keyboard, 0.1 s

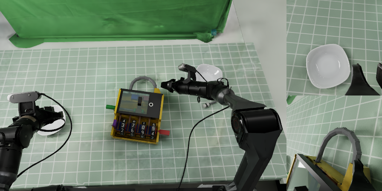R 103 798 437, -71 57 40, 69 68 24, 35. L -327 663 266, -8 77 64, 99 0 12, 26. Camera 860, 0 90 44, 100 0 0

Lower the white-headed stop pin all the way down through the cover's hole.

R> d7 s3 k2 e3 l1
